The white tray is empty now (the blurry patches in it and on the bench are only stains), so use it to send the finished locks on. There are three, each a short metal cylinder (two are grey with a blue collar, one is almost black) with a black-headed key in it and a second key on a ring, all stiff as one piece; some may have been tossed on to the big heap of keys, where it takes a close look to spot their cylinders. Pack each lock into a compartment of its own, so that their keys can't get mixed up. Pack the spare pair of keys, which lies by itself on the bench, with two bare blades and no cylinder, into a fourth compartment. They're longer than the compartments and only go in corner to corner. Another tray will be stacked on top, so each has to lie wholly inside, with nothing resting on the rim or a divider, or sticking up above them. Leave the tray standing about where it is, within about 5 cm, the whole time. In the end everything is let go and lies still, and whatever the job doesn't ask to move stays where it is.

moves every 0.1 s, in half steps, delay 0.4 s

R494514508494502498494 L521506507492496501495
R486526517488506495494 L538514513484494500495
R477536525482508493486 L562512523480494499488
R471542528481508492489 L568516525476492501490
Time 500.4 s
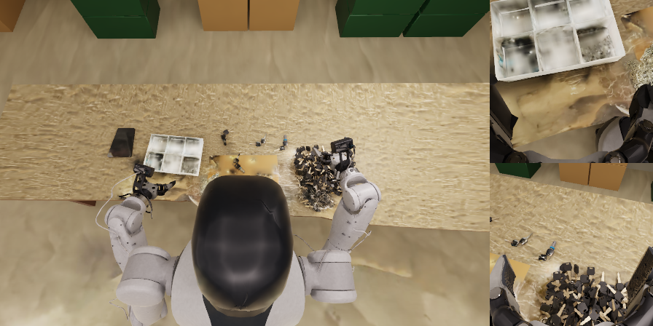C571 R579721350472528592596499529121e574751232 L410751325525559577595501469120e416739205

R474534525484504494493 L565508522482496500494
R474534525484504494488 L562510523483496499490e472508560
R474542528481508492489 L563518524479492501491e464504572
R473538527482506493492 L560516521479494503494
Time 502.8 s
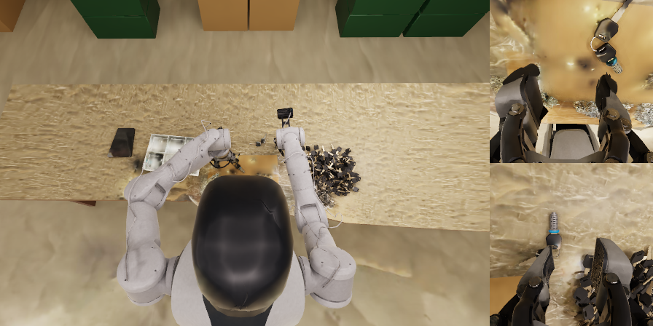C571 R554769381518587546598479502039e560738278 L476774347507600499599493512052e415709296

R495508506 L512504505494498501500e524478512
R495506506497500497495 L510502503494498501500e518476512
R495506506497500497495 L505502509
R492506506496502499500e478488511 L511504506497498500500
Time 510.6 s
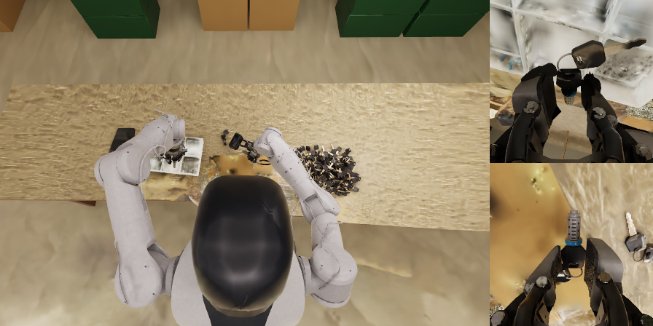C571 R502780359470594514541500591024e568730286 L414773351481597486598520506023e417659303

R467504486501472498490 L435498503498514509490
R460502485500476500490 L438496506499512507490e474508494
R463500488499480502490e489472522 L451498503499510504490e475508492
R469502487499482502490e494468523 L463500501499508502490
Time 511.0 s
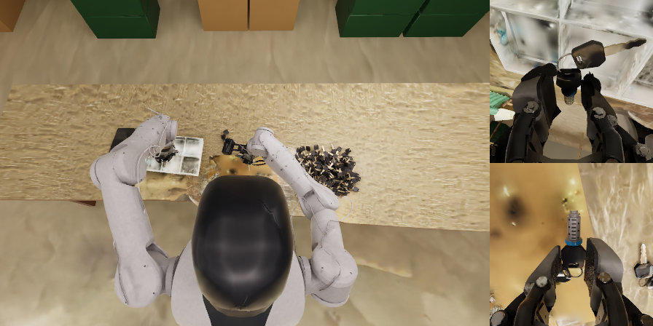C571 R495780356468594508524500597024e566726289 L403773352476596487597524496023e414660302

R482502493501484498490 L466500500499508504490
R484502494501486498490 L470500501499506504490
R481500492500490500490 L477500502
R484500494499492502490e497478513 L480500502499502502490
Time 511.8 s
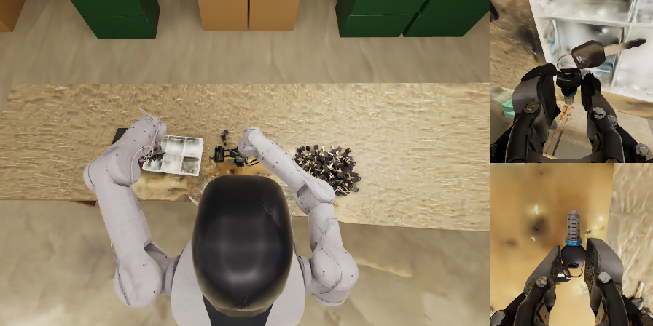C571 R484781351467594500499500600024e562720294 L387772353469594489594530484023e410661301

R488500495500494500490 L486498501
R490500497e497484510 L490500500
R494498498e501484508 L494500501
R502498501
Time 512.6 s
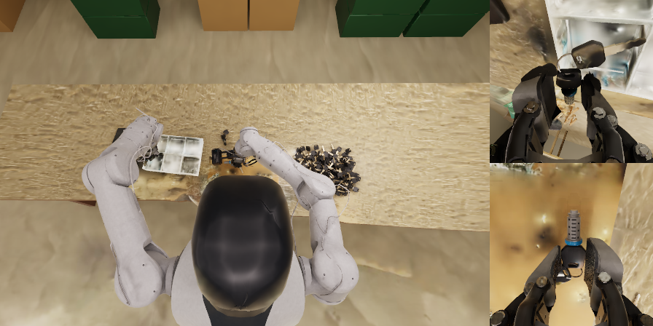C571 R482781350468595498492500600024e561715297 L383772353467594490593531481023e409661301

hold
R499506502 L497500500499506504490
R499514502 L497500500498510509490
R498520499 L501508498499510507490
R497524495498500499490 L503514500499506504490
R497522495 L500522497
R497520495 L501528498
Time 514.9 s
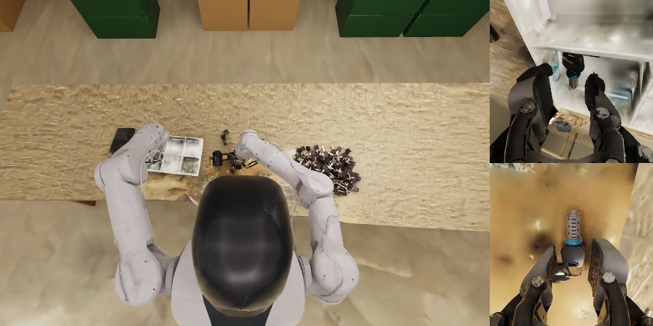C571 R482789350468595497493500600034e560714298 L382782354461592491590535474031e412670303

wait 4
R503476500 L504488498
R507450501 L506476499
R511444512502516501500 L505458504
R516456521500530500500 L502448501
R522476521500534500500 L522456511505498497500
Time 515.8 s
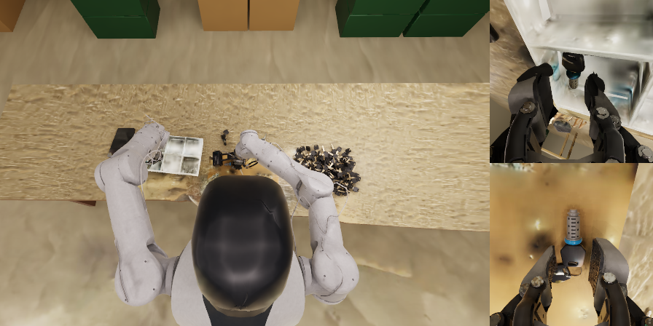C571 R482788349468595497493501600034e561713298 L382782353461592491590536474030e412669303

R523488522500538500500 L542468519511496493500
R526496519498538499500 L563488524513494490500
R524498518497538500500 L568500528515494492500
R523498519499538502500 L572506526515496492500e497506500
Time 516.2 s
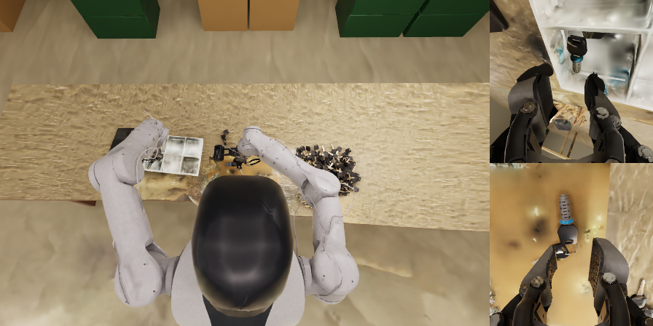C571 R485780352468595502507501600034e565711299 L384774354462592492590535475030e412663302

R524500518500538500500 L571504525513494490500e494508501
R524500518500538500500 L571508525512494489500
R523498519497536500500 L569508526513494490500
R525498520497538500500 L571506527515494492500
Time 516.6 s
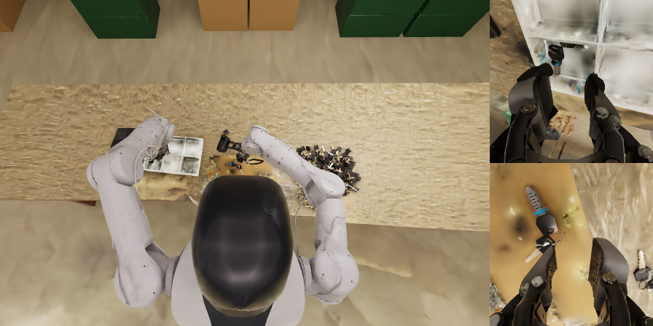C571 R491779358470595510535501594034e569712298 L396772358467594499593533483030e413660302

R525498520499538502500 L571506525515494492500
R524500518500538500500 L571506525513494490500e502516504
R524500518498538499500 L569508523513494490500e502520504
R524500518497538500500 L569508526515494489500
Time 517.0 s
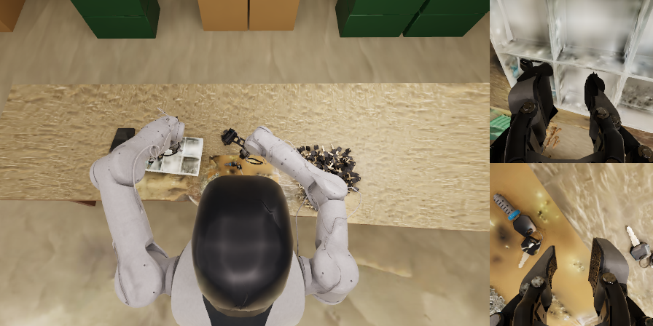C571 R496778363474595518560501580034e571713296 L409773364473596507596528490030e413661302

R523498519497538500500 L571506525513494490500
R522498518499538502500 L572506526515494492504
R520498519500538500500 L571506527515494492500
R522500521498538499500e491490508 L568506525513494490500
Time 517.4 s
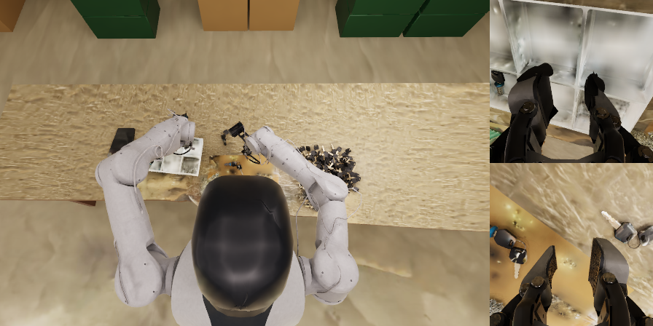C571 R503778367481595524580501560034e571714296 L423774369478596515597523498030e415664303

R520500519497538500500e490488510 L568506525515494492500e511530506
R522496523500536500500 L569506526515494492500e513534506
R522498521500536500500 L573508524513494490500
R520496519499538502500 L571506525513492490500
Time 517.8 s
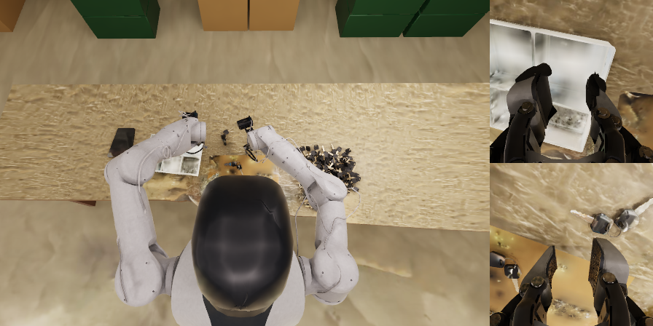C571 R509778372488595528594502535034e570715296 L437775374483595524599516505033e419667305

R519496521499538502500 L568506525513492490500
R510496513500522500500 L541504516508496494500
R508496512500520500500 L534504512507498495500
R511498512500524500500 L536502517509496495500
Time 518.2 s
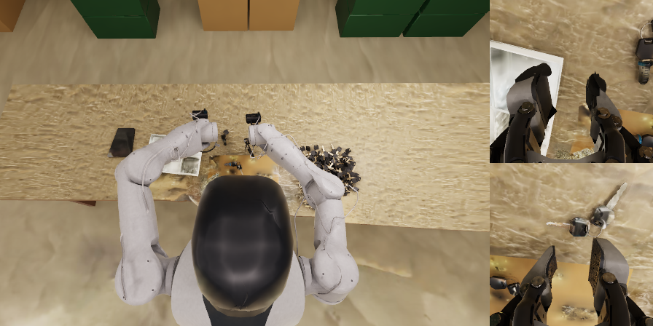C571 R515778376497596529600501508034e568713297 L451776379487593534599510511033e422673306

R511498515500524500500 L543504514509496495500
R504498508499512502500 L525504508
R504496508499512502500 L518502507503498497500
R506496508500516500500 L518502510504498498500
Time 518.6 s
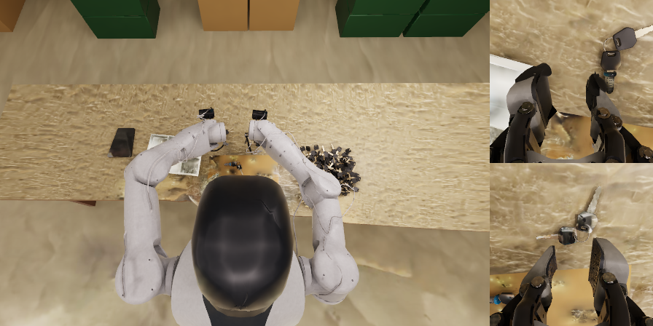C571 R519778379502596529599501488034e565712298 L460776382490591539599505515033e426677307

R504498508502518501500 L521502509505498497500
R502498507502514501500 L516502506e517496501
R500500503499508502500 L509500505e517492501
R500500503499506502500 L505496509504500501500
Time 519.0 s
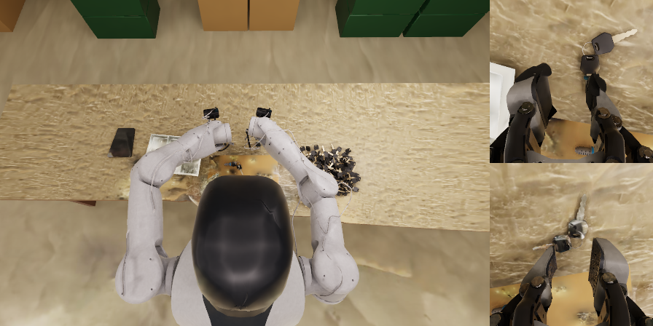C571 R521778381506596528597501476034e562712299 L465777384491590543599502517033e429679307

R499498504499508502500 L507498511
R499496504500508500500 L511500506504498498500
R499496504500508500500 L512502505
R496502499499506502500 L509502502e513496500
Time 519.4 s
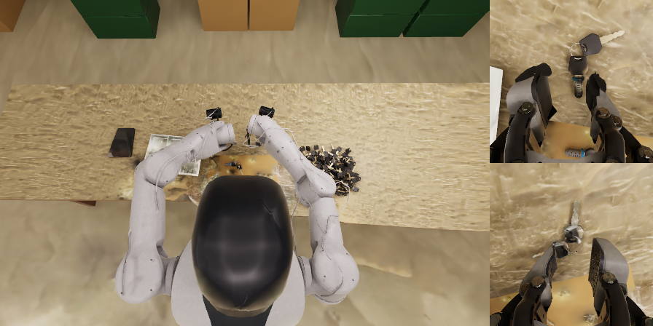C571 R523778383508596527595501468034e560711299 L469777385492590544598500518033e432679307

R494504495 L504502501e513492500
R494502495 L498496506
R494500498 L496496505
R493500496 L499498504
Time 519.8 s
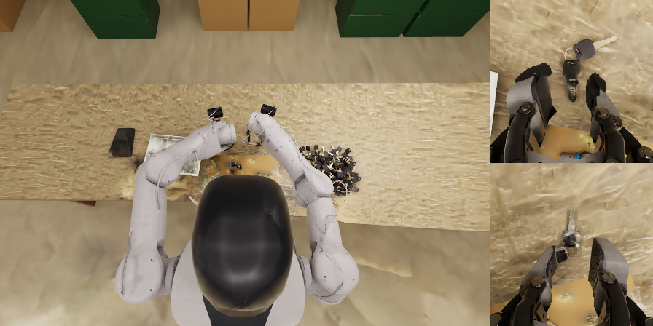C571 R524777384511596528593500463034e558712299 L471777386493589545598499519033e433680307

R493500496
R493502496
R494500498
R494500498
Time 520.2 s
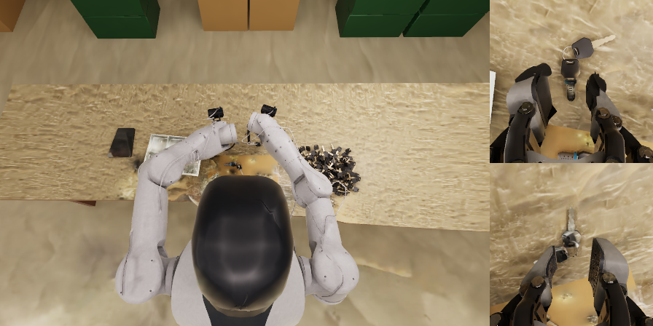C571 R525778384511596527593500462034e557712299 L471777386492589545598499519033e435679307

R494500498
R494500498
R494500498
R496500499
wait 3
R498522499 L500522500
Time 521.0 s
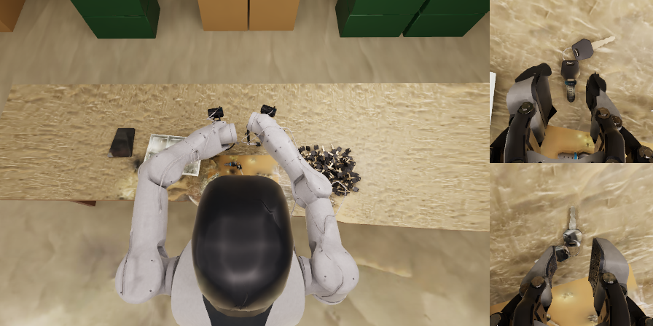C571 R524778384510596527593501462034e557712299 L471777386493589546598499519033e435679307

R498544499499498502500 L501544498
R498554496 L501554496
R501548496 L500548497
R500536497 L497534500
R500526497 L497526500
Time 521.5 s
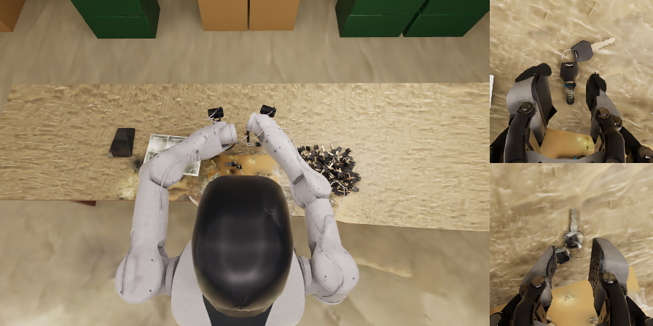C571 R524780384510596527593501463034e556713298 L471780386493588546598498518033e436681307

R498512499 L500512500
R498504499e494508495 L500506497
R499502502502500501484e495508496 L500502497500500500466
R494504498500500503484 L500502497500500500466
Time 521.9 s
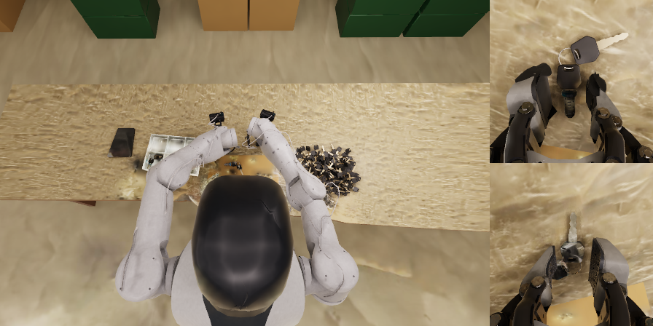C571 R524788384509596526593501463034e552716297 L471788386493588546598499518033e438687306

R498500499500500500489 L501504496498500499477
R500500500 L501504496498500499477
L501502496498500499477
L501502496
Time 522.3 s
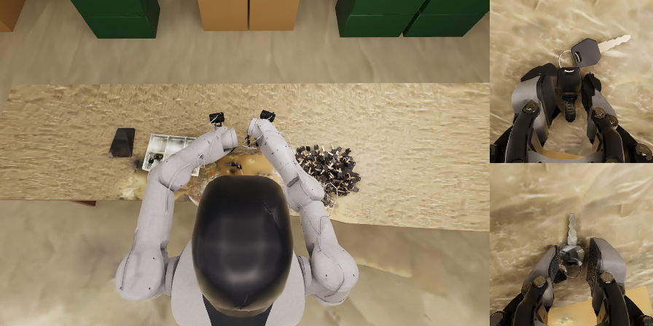C571 R524789384509596527593501463026e551717296 L471789387492588547598499518024e439689306

R502500501500500500506 L501488496
L501472496
L500460500
L500460503
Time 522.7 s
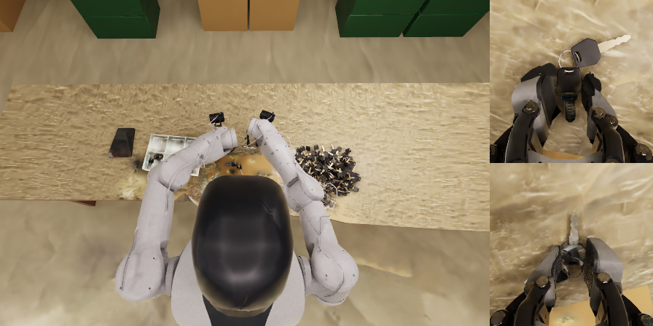C571 R523790383509596526593501463023e551717296 L471789387493588547598498518024e439688306

L500468503
L502474501
L501480498
L501488498
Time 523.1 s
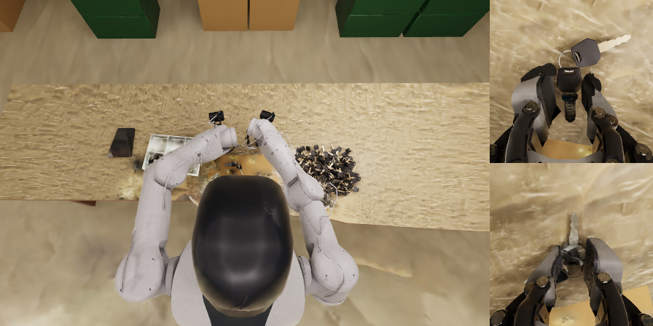C571 R524790384509596526593501463023e551717296 L471784386493588546598498518024e437684307

Re495510493 L500490500
Re495510493 L498488499e507480501
R492504494 L500486500e507478501
R495502496 L499484504
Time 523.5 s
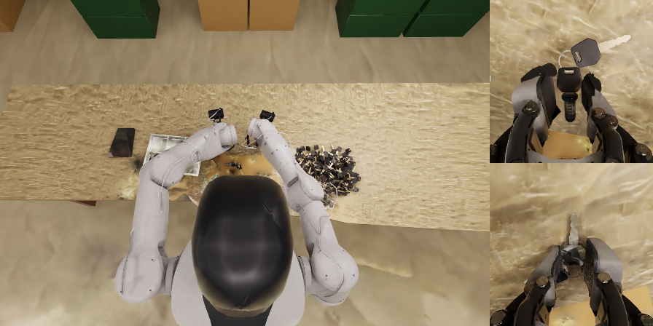C571 R524790384509596526593501463023e551717296 L471780386493588546598498518024e436681307

L500486500
L500492497
L498496499
hold
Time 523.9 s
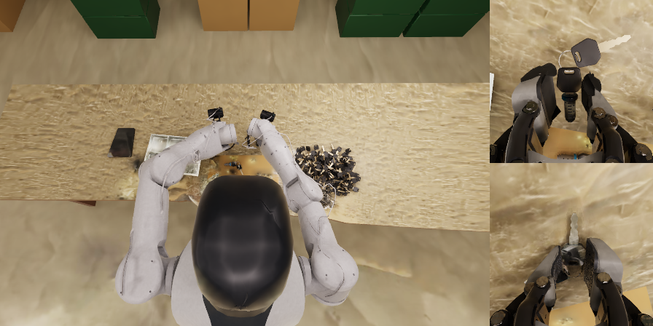C571 R524790384509596527593501463023e550717296 L471778386493588546598498518024e436678307

hold
hold
R498500496500492500500 L479496491501504506490
R495500493500482500500 L458494478500508510490
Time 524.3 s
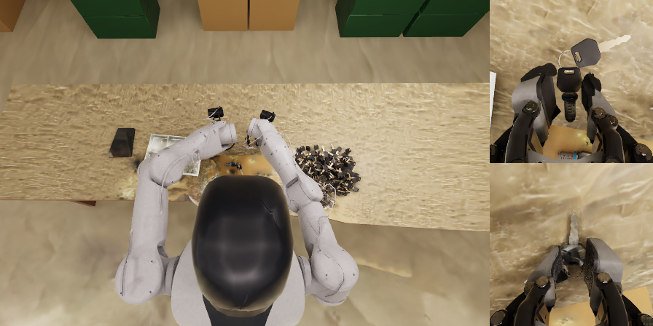C571 R524790384509596527593501463023e550718296 L471777386493588546598498518024e435677307

R498500493501476498500 L440494472500512513490
R498500490501474498500 L436492468499514514490
R498500490500476500500 L437492466499514514490
R499500492500476500500 L437492469499514514490
R498500490501474498500 L436494468499514514490
R496500489501474498500 L434494466499514514490
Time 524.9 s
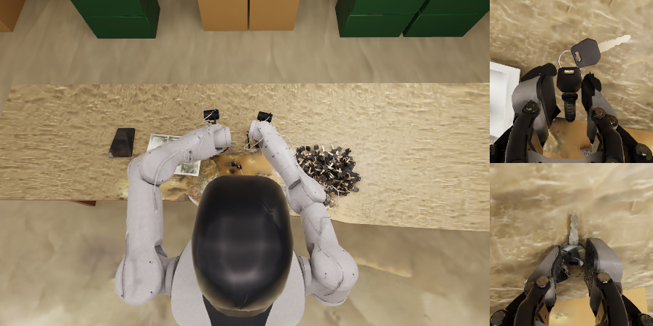C571 R522790382505596527597502475023e554720295 L463775382490588547599505512024e429672307

R495500491500474500500 L436494465499514514490
R496500492500474500500 L433492465497514516490
R498500490501474498500 L433492465497516516490
R496500489501474498500 L433492465499514514490
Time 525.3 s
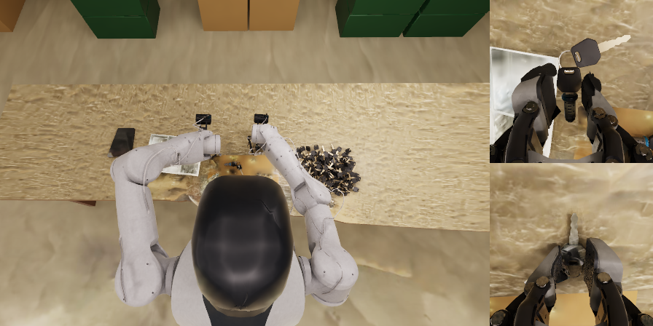C571 R520790380500596528600502493023e559722293 L450774375486587547599515502024e422665305

R496500489500474500500 L433494462499514514490
R496500489500474500500 L434494464497514516490
R498500490501476498500 L433494465497514516490
R496500489500474500500 L434492466499514514490
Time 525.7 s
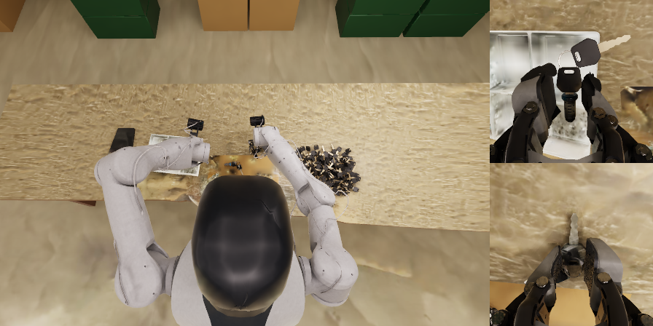C571 R518790378495596528599502513023e563723292 L437772369481586548596526491024e416658302

R496500489500474500500 L433492465497514513490
R498500490501474498500 L433492465499514514490
R495500488501472498500 L431492464499514514490
R496500489500476500500 L442496467497510513490
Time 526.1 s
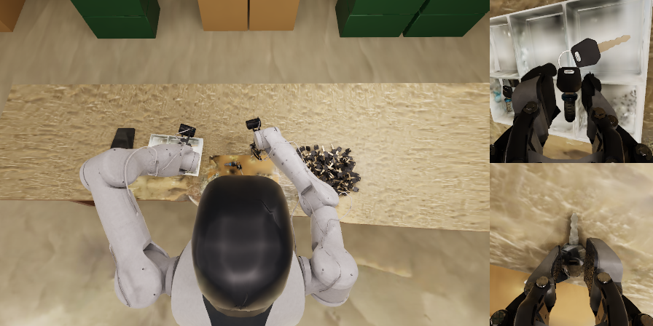C571 R516789375490596526595502531023e566723292 L424771362477584549592536481024e411653299

R496498489500472500500 L452496473498508512490
R495498488500464500500 L460496480500510510490
R493500486501462498500 L473498485498504506490
R493500486501462498500 L489500494
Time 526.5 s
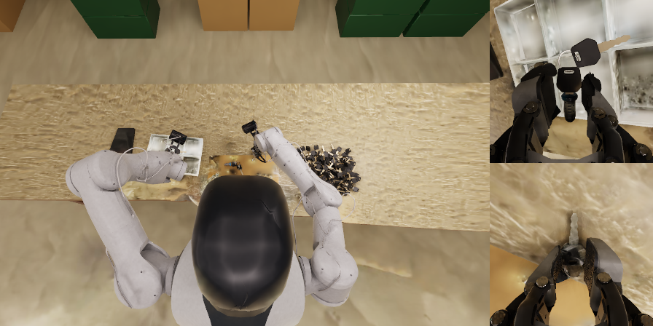C571 R515789373485596524587502549023e568723291 L411769355474582551585544472024e408648296

R492498485500462500500e515484507 Le493502496
R494498485500462500500e514482509
R497498487501462498500
R496498489503462500500
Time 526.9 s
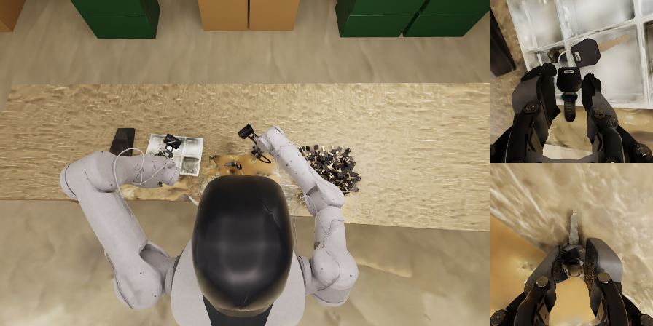C571 R512790369479596519572502570023e571722291 L405769352472581551582548468024e407646294

R495498488503462500500
R496500486501462498500
R495500488500464500500
R495498491500468500500
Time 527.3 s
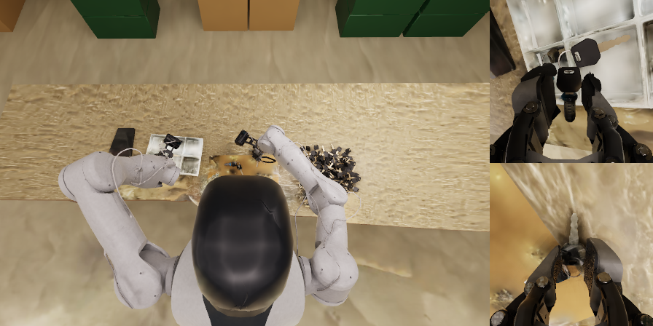C571 R510789365474596512549502587023e572720292 L405769352472581551582548468024e406646294

R495498493501478498500
R494498495501482498500
R494498492500478500500
R495498493500478500500
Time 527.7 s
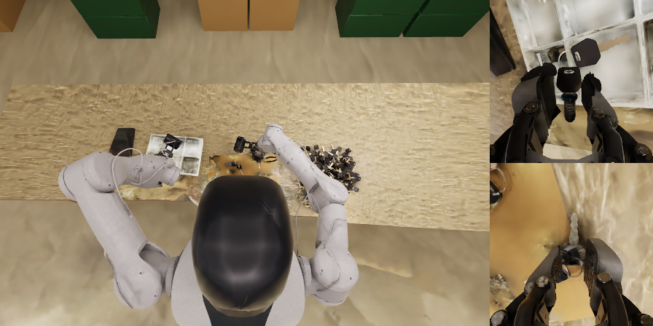C571 R508789361472596505523502597023e572718293 L405769352472582551582548468024e406646294

R495498496500480500500
R494498495502482501500
R497498497502490501500e504482508
Re504484508
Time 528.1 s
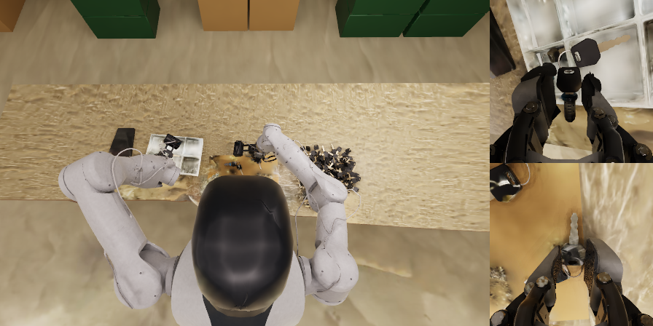C571 R507789359472596500508502600023e571717294 L405769352472582551582548468024e406646294

R506498505
R505498504
R503500503
hold
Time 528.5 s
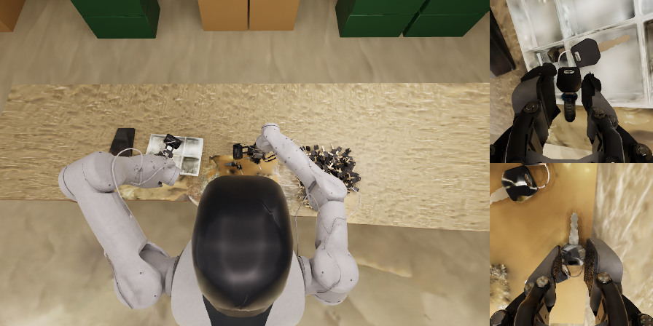C571 R505789357471596498498502600023e571715295 L405769352472582551582548468024e406646294

hold
hold
hold
hold
R503498503
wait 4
R500500500500500500517 L502502501506502499490
R500500500500500500516 L503506500508504499490
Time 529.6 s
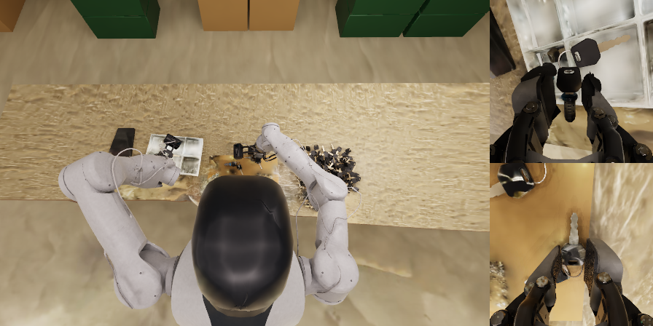C571 R506789358471596498498501600023e571714296 L405769352472582551582548468024e406646294

R500500500500500500512 L504516495504504498490
L504518495503502497490
R500478500e510476510 L503518500
R500456500e517466511 L500520500
R512436502501502498500 L502522501
